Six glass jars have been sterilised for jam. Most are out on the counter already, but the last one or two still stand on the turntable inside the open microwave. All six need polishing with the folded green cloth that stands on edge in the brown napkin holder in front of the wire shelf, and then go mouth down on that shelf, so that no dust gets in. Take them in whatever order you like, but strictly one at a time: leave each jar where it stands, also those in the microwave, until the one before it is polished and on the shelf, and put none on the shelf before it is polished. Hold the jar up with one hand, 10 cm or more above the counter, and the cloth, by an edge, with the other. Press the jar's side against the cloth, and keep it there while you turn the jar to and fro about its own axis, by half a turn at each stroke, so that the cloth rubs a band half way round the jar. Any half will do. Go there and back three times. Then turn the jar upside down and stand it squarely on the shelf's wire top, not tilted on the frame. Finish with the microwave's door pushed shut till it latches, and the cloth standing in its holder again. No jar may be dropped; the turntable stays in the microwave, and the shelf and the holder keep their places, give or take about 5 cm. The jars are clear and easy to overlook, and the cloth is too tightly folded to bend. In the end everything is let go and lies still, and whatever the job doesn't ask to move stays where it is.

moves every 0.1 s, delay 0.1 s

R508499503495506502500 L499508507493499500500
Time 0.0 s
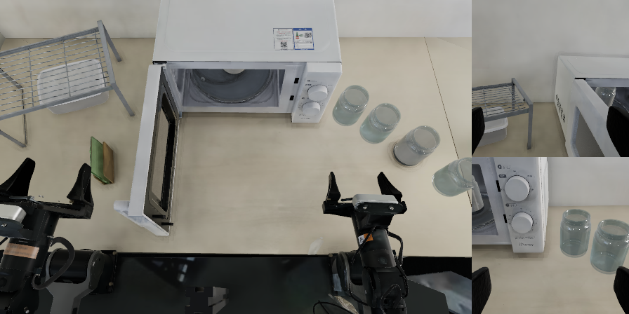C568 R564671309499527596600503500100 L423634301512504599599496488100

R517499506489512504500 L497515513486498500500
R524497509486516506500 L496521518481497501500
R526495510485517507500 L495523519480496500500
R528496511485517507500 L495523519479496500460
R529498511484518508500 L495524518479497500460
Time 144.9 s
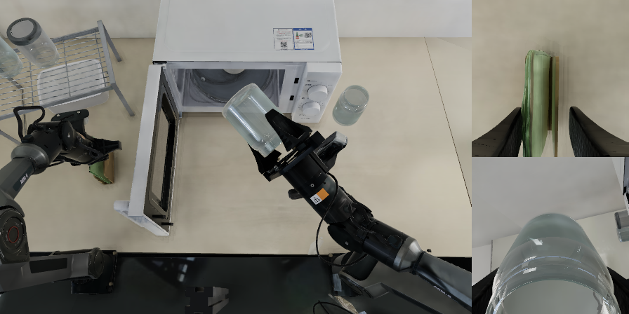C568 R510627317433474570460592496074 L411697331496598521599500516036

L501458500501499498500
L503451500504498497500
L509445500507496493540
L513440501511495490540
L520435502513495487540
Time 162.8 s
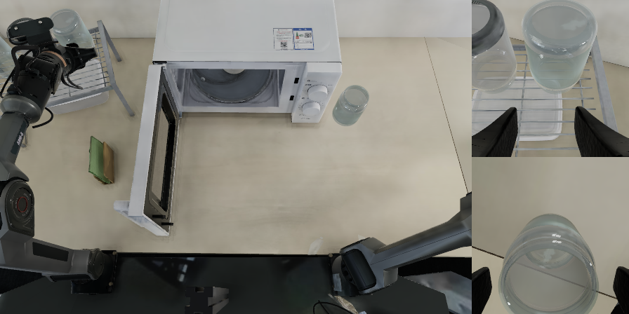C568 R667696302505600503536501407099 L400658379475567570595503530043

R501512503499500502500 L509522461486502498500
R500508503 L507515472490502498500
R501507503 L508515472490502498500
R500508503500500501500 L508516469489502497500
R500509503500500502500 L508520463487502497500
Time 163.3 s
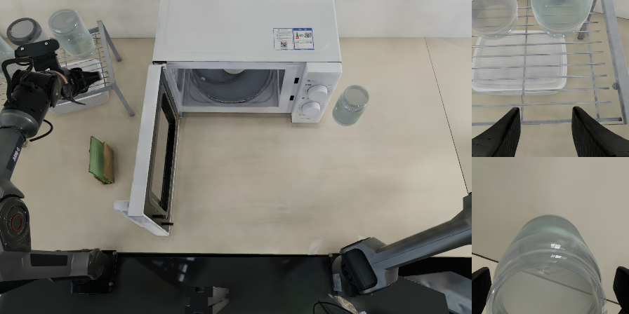C568 R667701302502600502536501407099 L402665365479579558596505528041

R501507503 L507515472491502498500
R500504503 L507515471491502497500
R500501503 L508515468489503496500
R500499503 L509518462487503496500
R499499503 L507514471490502497500
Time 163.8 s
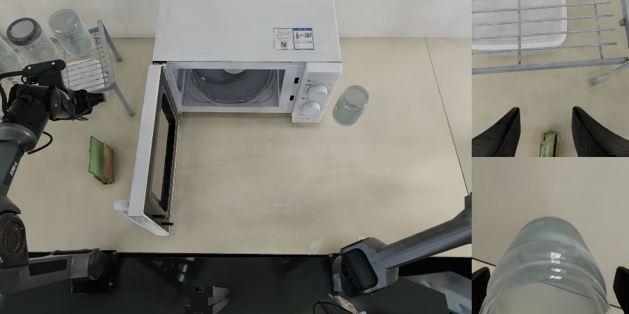C568 R667703302501600501536501407099 L405672352484588546597505524041

R500499503500500500492 L506514470490502497500
R500500503500500500492 L506514468490503496500
R499500502500500500495 L507515466489503496500
L507514470490502496500
R499500501500500500460 L506511475492502497500
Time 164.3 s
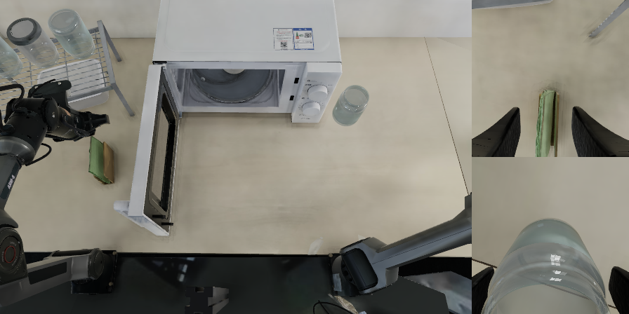C568 R668703302501600502536501407091 L408678339490594532598504519041

R499500500500500500460 L504508479494502497500
R499500500500500500460 L503507482495502498500
R499501500500500500460 L503506485495501498500
R499501500500500500460 L503505487496501498500
R499500500500500500460 L502504488497500498500
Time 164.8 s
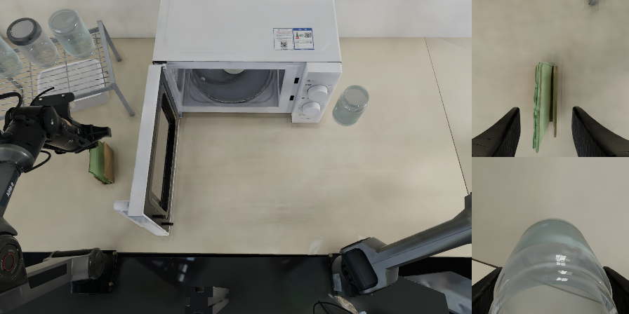C568 R668703303501600502536501407075 L410681332494597525599502517041

L502504489497500499500
L502504489497500499500
L502504490497501499500
L502503492
L501502495
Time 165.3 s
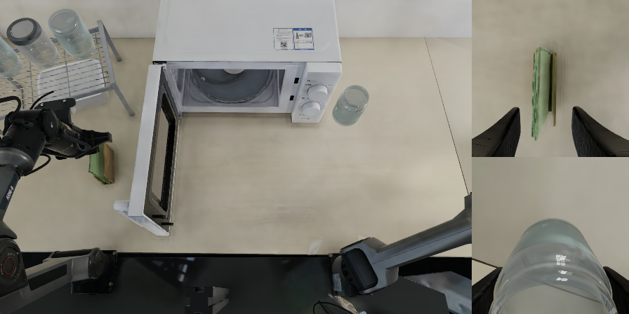C568 R668703302501600502536501407075 L410682329496598521599501516041

L500501496
L500500497
L500500497
L500501497
L500501498
hold
